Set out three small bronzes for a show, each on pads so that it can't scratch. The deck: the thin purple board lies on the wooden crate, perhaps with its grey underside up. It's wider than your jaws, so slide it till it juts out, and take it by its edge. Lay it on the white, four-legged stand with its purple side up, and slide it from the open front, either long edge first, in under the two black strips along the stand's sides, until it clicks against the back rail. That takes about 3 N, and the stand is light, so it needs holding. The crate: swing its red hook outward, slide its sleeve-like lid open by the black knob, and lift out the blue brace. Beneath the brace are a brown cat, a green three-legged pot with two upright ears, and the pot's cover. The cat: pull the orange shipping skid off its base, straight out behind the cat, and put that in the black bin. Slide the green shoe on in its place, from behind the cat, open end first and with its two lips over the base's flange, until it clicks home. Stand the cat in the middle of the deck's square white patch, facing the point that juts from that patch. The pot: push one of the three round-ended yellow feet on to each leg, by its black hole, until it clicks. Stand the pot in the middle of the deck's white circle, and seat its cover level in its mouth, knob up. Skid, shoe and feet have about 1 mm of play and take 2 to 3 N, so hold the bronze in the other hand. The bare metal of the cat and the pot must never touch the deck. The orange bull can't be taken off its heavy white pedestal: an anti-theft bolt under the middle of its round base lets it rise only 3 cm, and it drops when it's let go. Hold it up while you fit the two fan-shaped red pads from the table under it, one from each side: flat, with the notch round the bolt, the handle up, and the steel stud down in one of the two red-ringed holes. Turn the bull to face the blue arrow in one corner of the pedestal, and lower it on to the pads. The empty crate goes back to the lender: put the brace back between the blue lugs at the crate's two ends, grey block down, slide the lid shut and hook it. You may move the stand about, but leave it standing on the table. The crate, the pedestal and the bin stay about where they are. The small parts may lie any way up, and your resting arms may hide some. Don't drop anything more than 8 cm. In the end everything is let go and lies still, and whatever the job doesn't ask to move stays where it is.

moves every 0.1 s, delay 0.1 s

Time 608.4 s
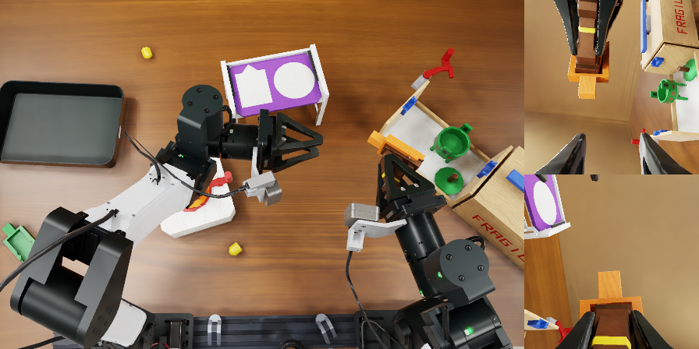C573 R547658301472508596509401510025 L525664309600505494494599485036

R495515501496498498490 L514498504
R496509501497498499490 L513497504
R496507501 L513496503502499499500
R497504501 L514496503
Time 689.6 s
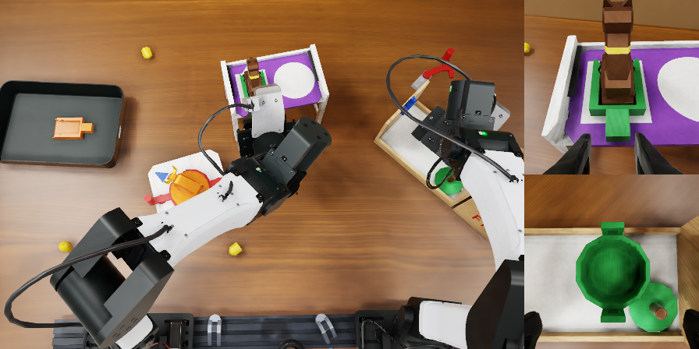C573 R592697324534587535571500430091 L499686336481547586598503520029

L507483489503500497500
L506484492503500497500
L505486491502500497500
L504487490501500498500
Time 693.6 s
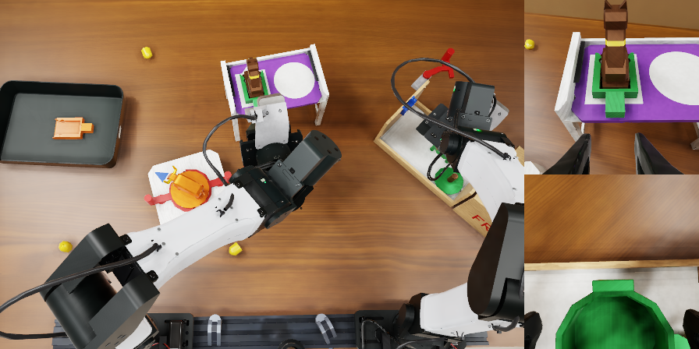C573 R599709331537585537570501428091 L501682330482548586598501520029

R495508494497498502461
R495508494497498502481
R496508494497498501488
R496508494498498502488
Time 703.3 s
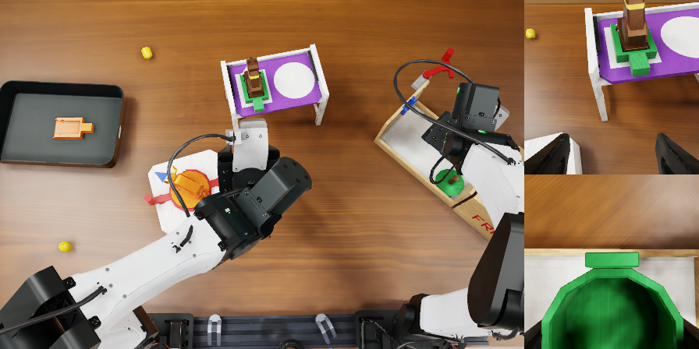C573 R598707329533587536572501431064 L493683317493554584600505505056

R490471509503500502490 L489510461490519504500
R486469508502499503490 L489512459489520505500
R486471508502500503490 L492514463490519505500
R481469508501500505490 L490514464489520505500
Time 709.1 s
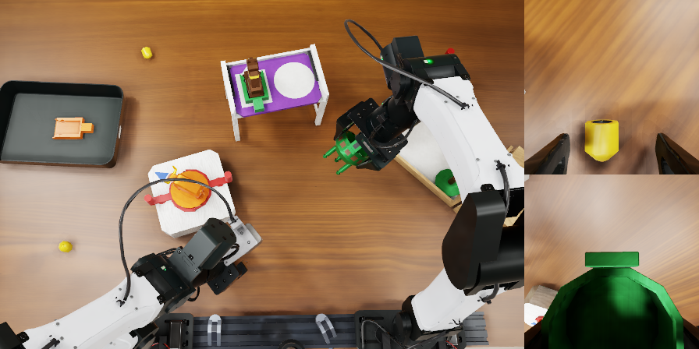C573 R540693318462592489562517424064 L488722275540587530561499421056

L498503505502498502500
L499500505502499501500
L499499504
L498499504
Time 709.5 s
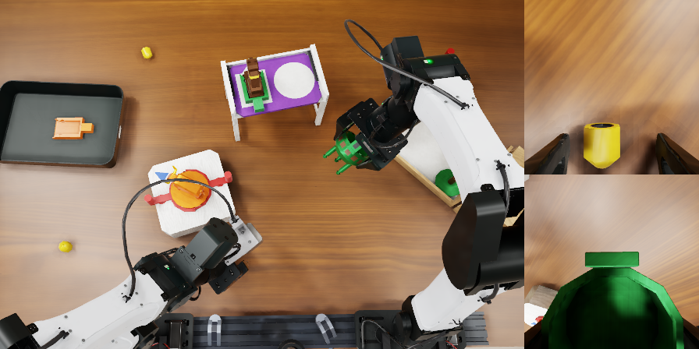C573 R540693318462592489562517424064 L488723275540587530562499421056

L498499505
L498499505502499501500
L498499505502499501460
L498499505502499501460
L499499504502499501474
L499500502501500501490
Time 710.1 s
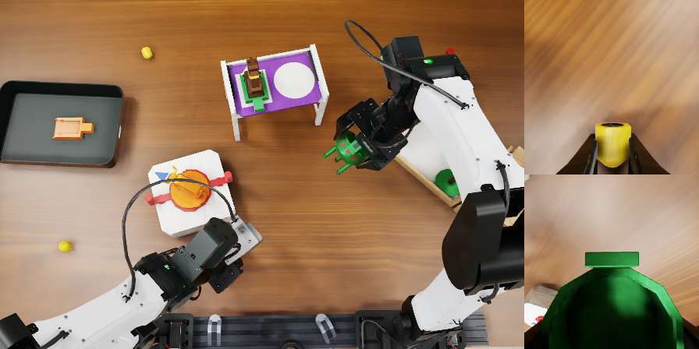C573 R540693318462592489562517424064 L488723276539587531562500421020

L499500502501500501491
L499500502501500501491
L504488505502500499490
L508477509504500498490
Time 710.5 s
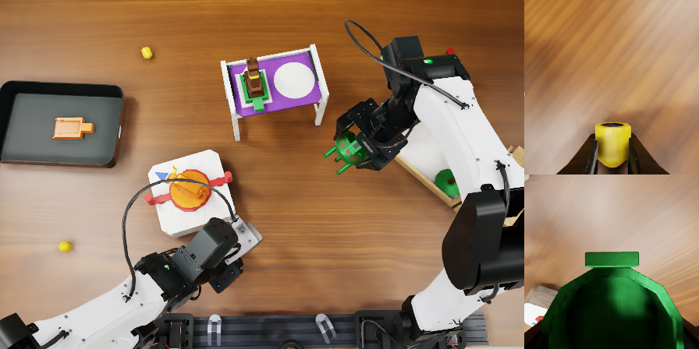C573 R540693318462592489562517424064 L488723276539587531562500421020

L506476507503500498490
L506478506503500497490
L503484502501500498490
L502487500500500499490
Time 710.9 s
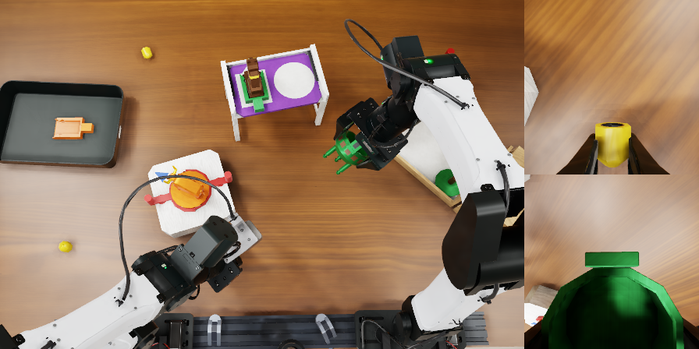C573 R540693318462592490562517424064 L487720276537587531562501422020

L504487503
L507487505502500497490
L507488505502500497490
L507488505502500497490
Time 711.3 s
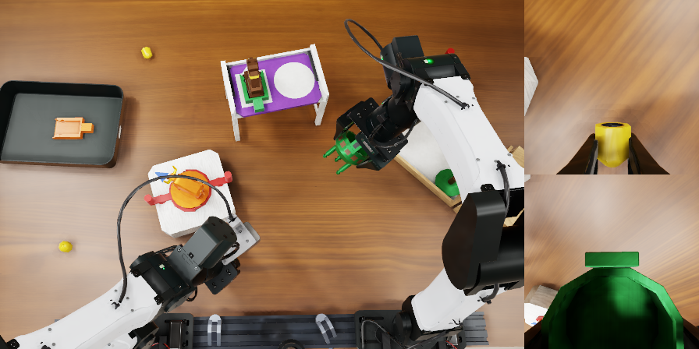C573 R540693318462592490562517424064 L486720275536588530562501422020

L507488505502500497490
L507488505502500497490
L506491504502501497490
L503495501
L502498500
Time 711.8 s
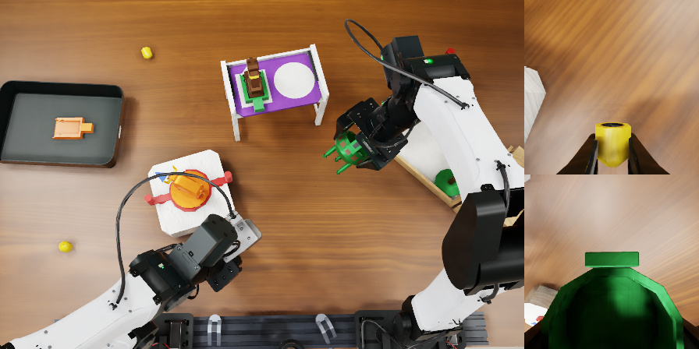C573 R540693318462592490562517424064 L487717277538587532562501422020

hold
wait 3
R498498489499501501490 L504500503501500500490
R496495477498501503490 L509499506502499499490
R494502464493502505490 L518495510505499496490
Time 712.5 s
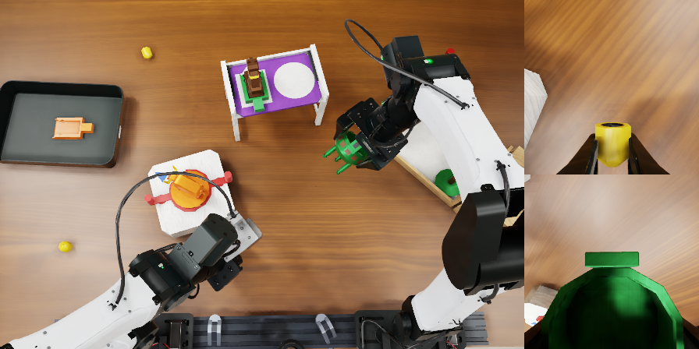C573 R540693318462592489562517424064 L488717277539586532562502422020

R491509456488502506490 L523492512507500494490
R489515454485503507490 L524491513507499493490
R491511466489502506490 L527492515508499492490
R493503479494502504490 L532493517510499491490
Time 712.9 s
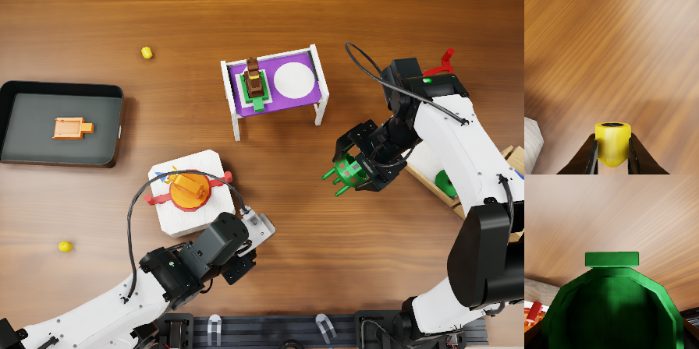C573 R539696307458589481561511421064 L497713281547579539560503420020

R494498489498502503490 L529496515509499492490
R495498490498501502490 L528502515509499492490
R496500490497501502490 L530506516510500492490
R496500490498501502490 L525512512508500494490
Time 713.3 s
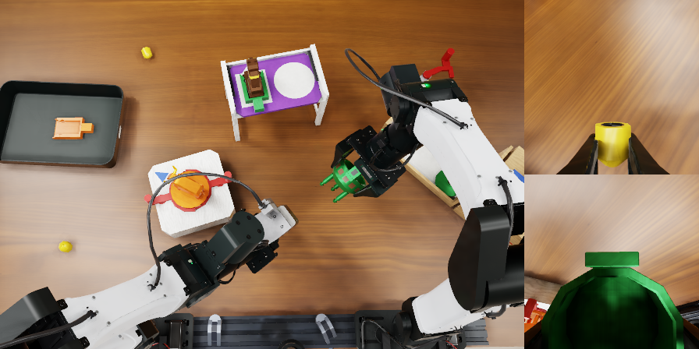C573 R539696305457588480560511421064 L510709288559565548559506420020

R497500492 L522517509506500496490
R497499496 L521516508505500496490
R498500498 L519516507504500497490
L515512506503500498490
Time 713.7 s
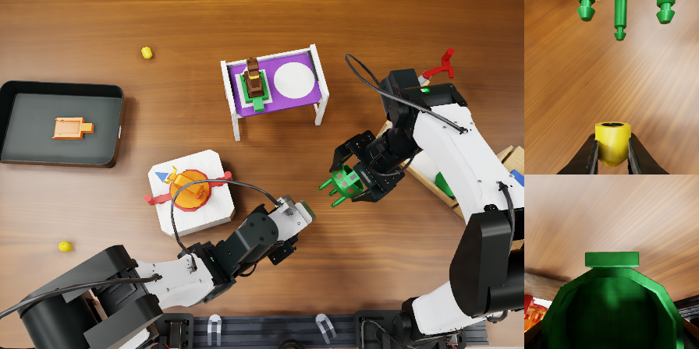C573 R538696303455587478559510420064 L520712293565554553559508419020

L512506505503500498490
L510502505503500499490
L509500504503500499490
L507500504
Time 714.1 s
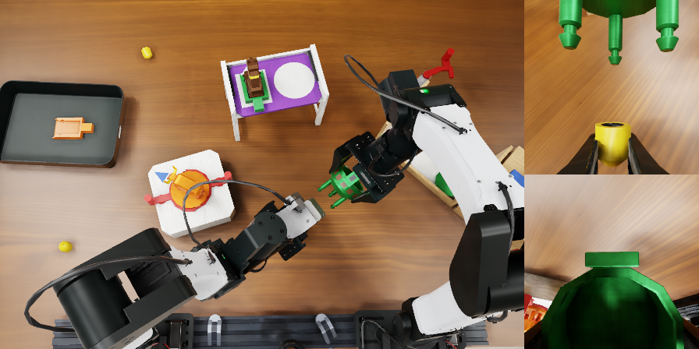C573 R538696303455587478559510420064 L525712295568550554559508419020

L506501503502500500490
L505501503
L505502502501500500490
L506502502502500499490
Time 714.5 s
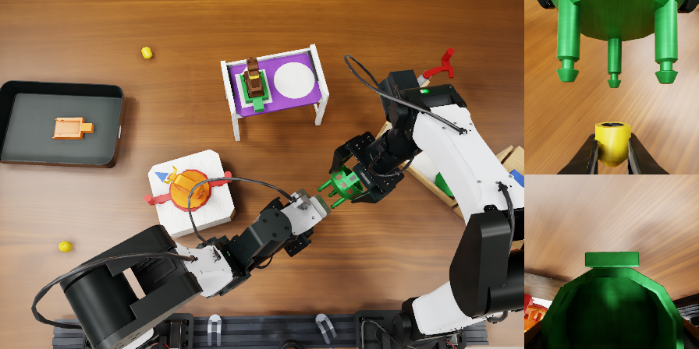C573 R538696302455587478559510420064 L528711297569548555559509419020

L503504500
L501506499
L499505498
L499505499
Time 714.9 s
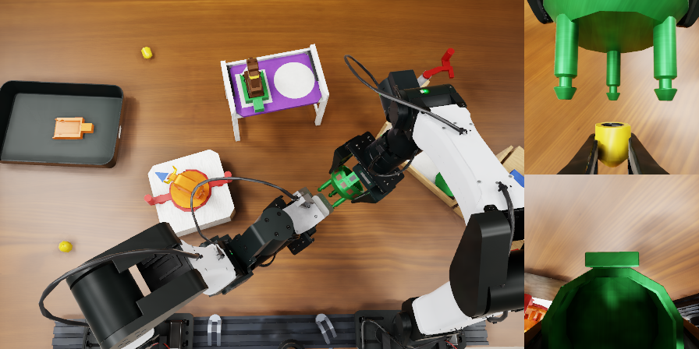C573 R538696302455587478559510420064 L529710297570546555558509419020

L499505499
L499505499
L499504498
L499503498
L499502499
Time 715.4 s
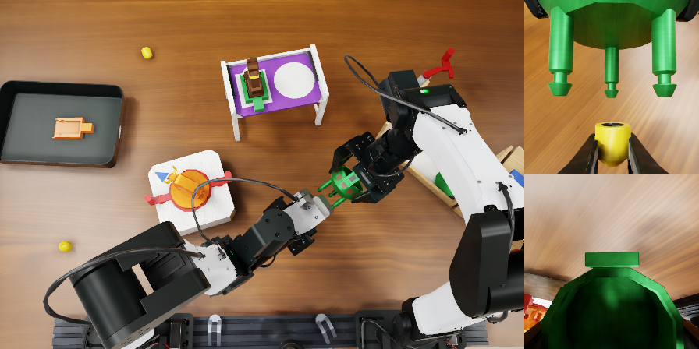C573 R538696302455587478559510420064 L529711297569546556558510419020

L498502500
L498502500
L498502499
L498502499
L498502499
L498502499
L498502499
L498502499
L498502499
L498502499
L499502499
hold
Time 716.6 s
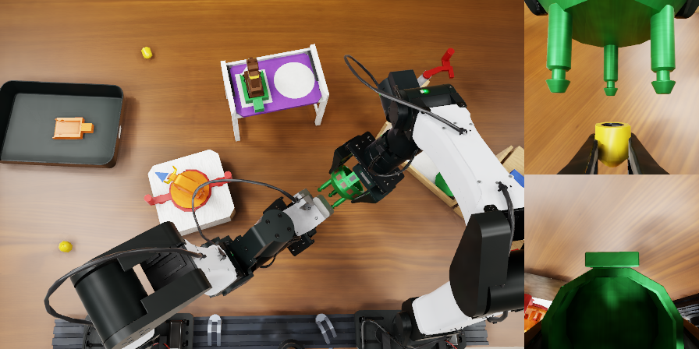C573 R538696302455587478559510420064 L529711297569546556559510420020

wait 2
L501500502499500501506
L503499505
L505496507500500501500
L509491509
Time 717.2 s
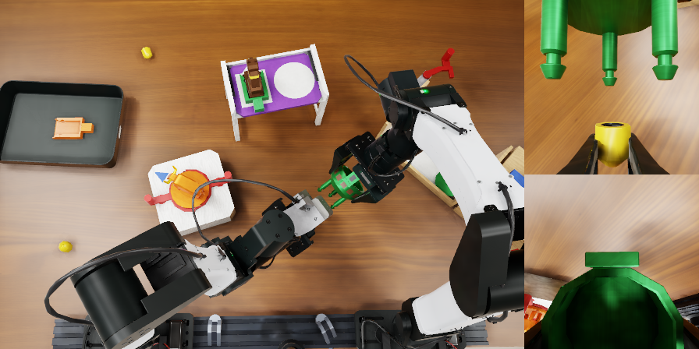C573 R538696302455587478559510420064 L528713296568549555558510419020

L512488510
L511487509
L509489507
L508490506
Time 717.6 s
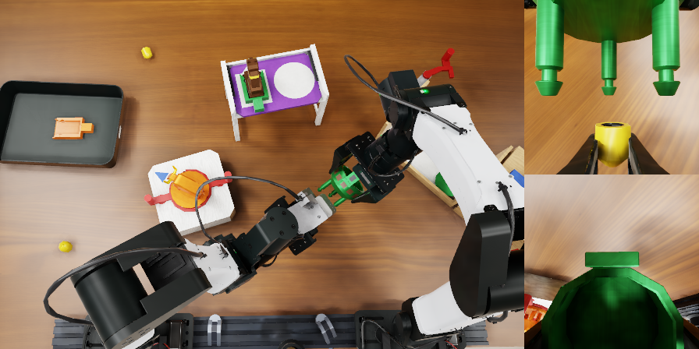C573 R538696302455587478559510420064 L529712297568549555558511419020

L508490506
L508489506
L507490505
L507490505
L506491504
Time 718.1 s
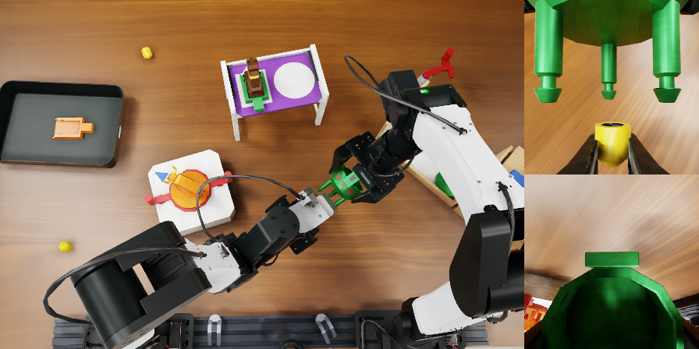C573 R538696302455587478559510420064 L530712298568549555558511419020

L504493503
L502496502
L500497501
L500497501
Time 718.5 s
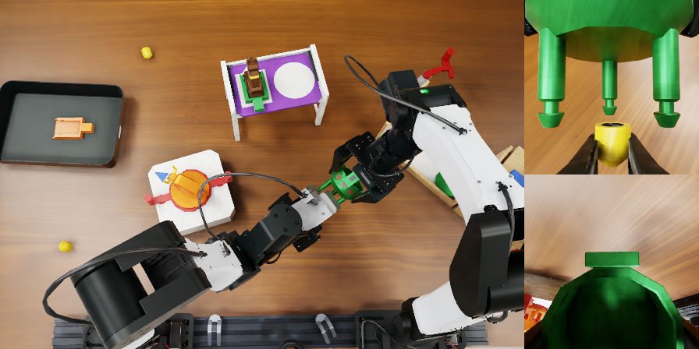C573 R538696302455587478559510420064 L531711299568548555558511419020

L500497501
L500497501
L500497501
L500497501
L500498501
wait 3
L502498502
L504496503
L506495503
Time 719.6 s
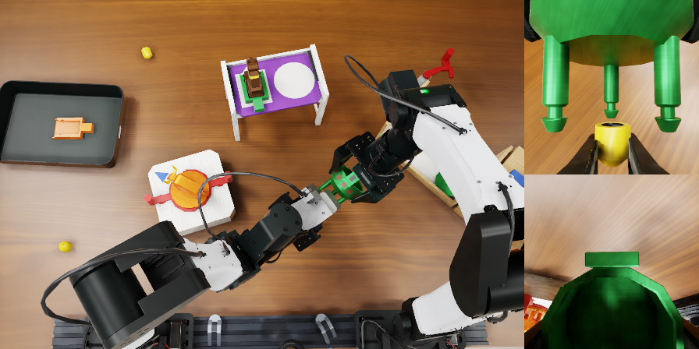C573 R538696302455587478559510420064 L532710299568547556558511419020

L506495503
L504497502
L502498501
R498499497498500501490 L505492502502500498500
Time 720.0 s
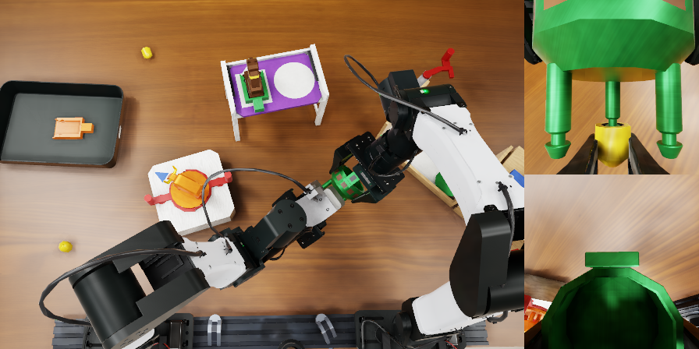C573 R538696303456587478559510420064 L533709300568547556558511419020

R497499494496500502490 L508484503503500495500
R495499493496500503490 L511478504504501493500
R493499492495499503490 L514473505505501491500
R492499490494499504490 L517466506507501489500
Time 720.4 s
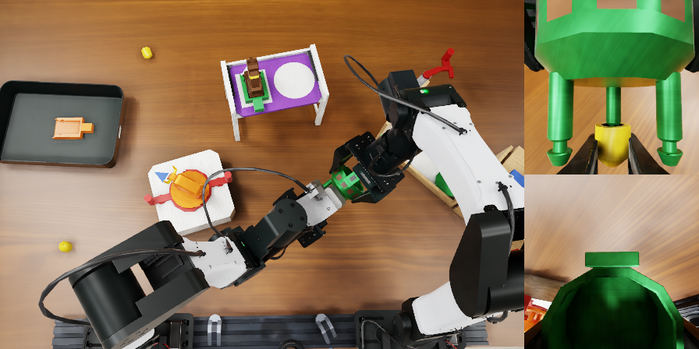C573 R538696303456587478559510420064 L533708300569547556558511420020

R491499488493499505490 L520459507508502488500
R489500486492499505490 L523453509509502486500
R488500484491499506490 L526446510510502483500
R488500484491499506490 L526447510509502483500
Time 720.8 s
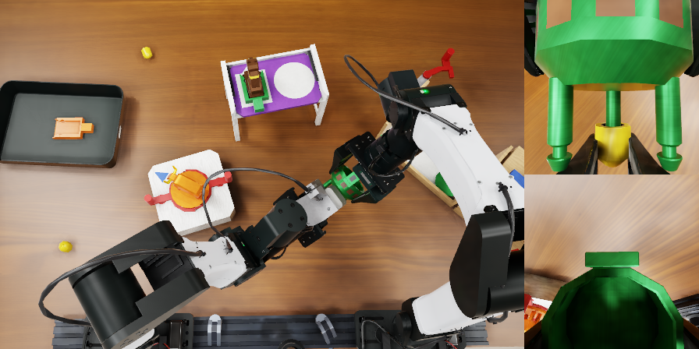C573 R538696302456587478559510420064 L534707301569546556558511419020

R488501484490499506490 L526448510509502484500
R491502488492500505490 L521458508507501487500
R493503491493500504490 L518466507505501490500
R495503493494500503490 L516471506504501491500
R495503493494500503490 L516471506504501491500
R496503495495500503490 L514476505503500493500
R497503496496500502490 L513479505503500494500
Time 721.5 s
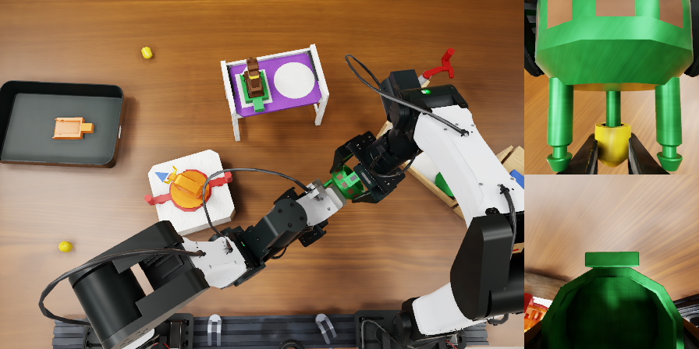C573 R538696302456587479559511420064 L534707301569545556558512419020

R497503496496500502490 L512482504502500495500
R498503497496500502490 L510484504502500495500
R498503498497500502490 L509486503501500496500
R498503498497500502490 L508489502501500497500
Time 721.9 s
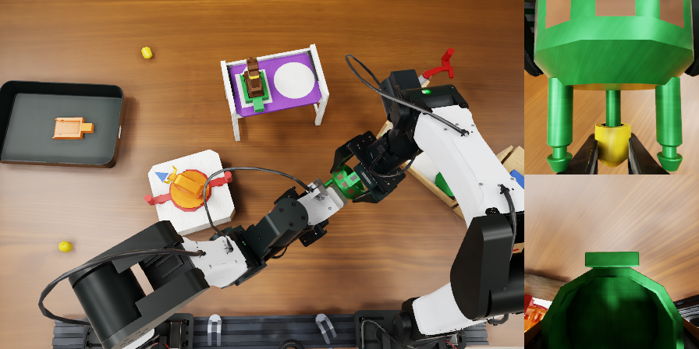C573 R538696303456587479559510420064 L534707301569546556558512419020

R499502499498501501490 L507491502
R499502499 L506492502501500497500
R499502499497501501490 L506492502501500497500
R499502498497500501490 L506491502501500497500
R499502499 L506492502501500497500
R499502499 L506491502501500497500
R499502499 L506492502501500497500
R499502499 L506492502501500497500
R499502499 L506492502
R499502499 L506492502
R499502499 L505492502
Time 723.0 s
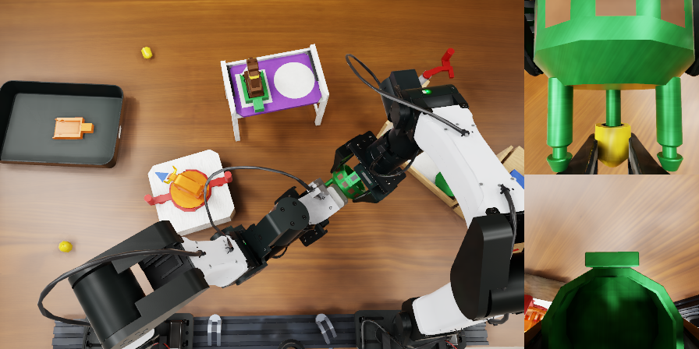C573 R538696303456587479559510420064 L534707301569547556558512419020

R498502499 L504493503
R498502499 L504493503
R498503499 L504493502
R495502495496500502490 L507485503502500495500
R492502491495499504490 L510477505504500492500
R490502489493499504490 L513469506506500490500
R487502486492498505490 L515462507507501487500
R485503483491498506490 L518455508508501485500
R483504481490498507490 L520449509509501483500
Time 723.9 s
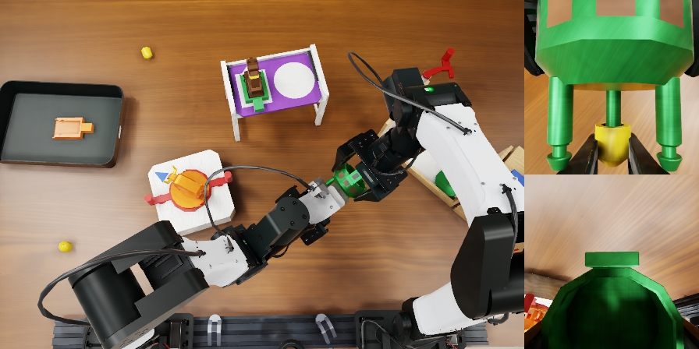C573 R539695303456587479558510420064 L535706301569545556558512419020

R481505478488498507490 L522442510511501481500
R479505475487498508490 L525434511512502479500
R479506475487498508490 L524436510511502480500
R479506475487498509490 L523436510511502480500
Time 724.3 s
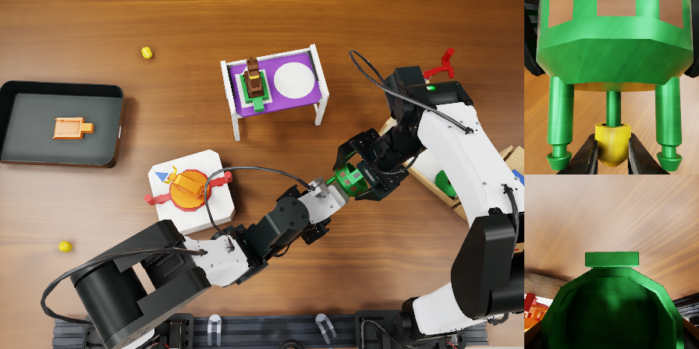C573 R539694303456587479558511420064 L535706302570543557558512420020

R483507480489499507490 L518450508508501485500
R486507484491499506490 L514461506506501489500
R488508487493499505490 L511468505505500491500
R488508487493499505490 L511468505505500491500
R490508489494499504490 L509475504504500493500
R491508490494499503490 L507480504502500495500
R492508491495499503490 L505484503502500496500
R492507493496500503490 L504486503501500497500
R493507493496500502490 L503488502501499497500
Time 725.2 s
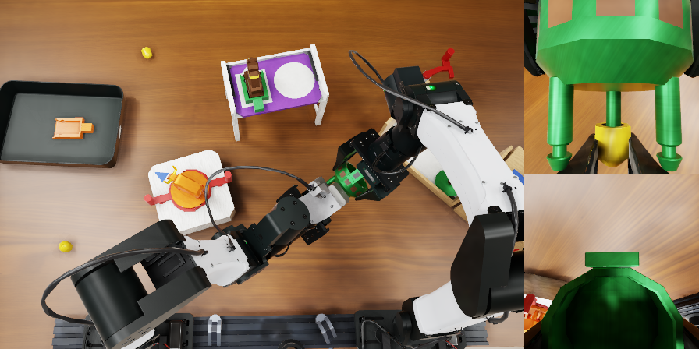C573 R539695303456587479559510420064 L535706302570544557558512420020

R494506494497500502490 L502490502501499498500
R494506495497500502490 L501493501500499498500
R495506495498500502490 L500495501500500499500
R495506496 L500498500499500500500
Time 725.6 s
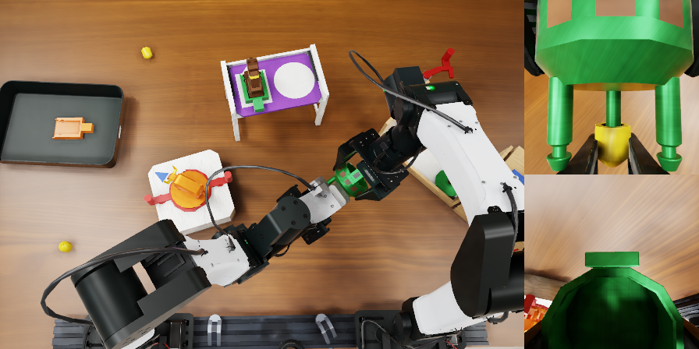C573 R539695303456587479559510420064 L535706302569545557558512420020

R495506495497500502490 L500497500
R495505495497500502490 L500496500
R495505495497500502490 L500496500
R495505495498500502490 L500496499
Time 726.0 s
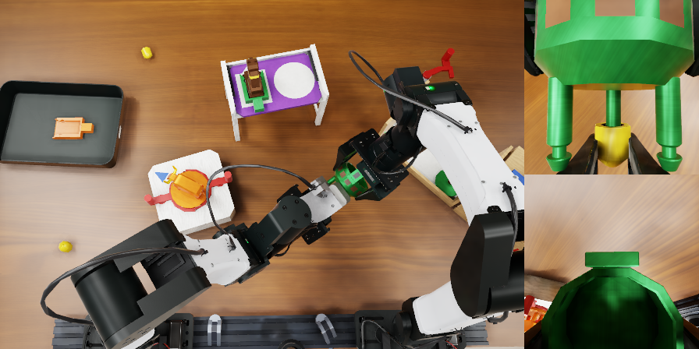C573 R539695304456588479559510420064 L535707302569546556558512419020

R495505495498500502490 L500496499
R495505494497500502490 L500496500
R495505494497500502490 L499496500
R495505494497500502490 L499496500
R496505497498500501490 L497500498
R497505498499500501490 L495505496499500500500
R497505498 L492508494
R497505498 L489510492
R497505497 L485514490498500502500
R498505498 L483517488498500503500
R499506498 L483518487497500503500
R500506498 L482520487497501504500
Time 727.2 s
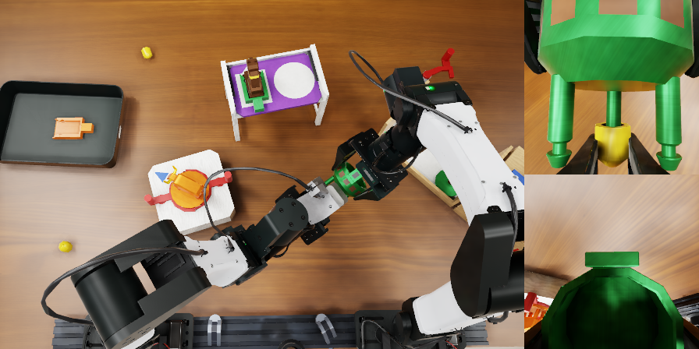C573 R539695303455587479558511419064 L534706302569543558559511420020

R501506498 L480522486496501505500
R502505499 L480523485496501505500
R503504499 L481522486496501505500
R503503500 L481522486496501506500
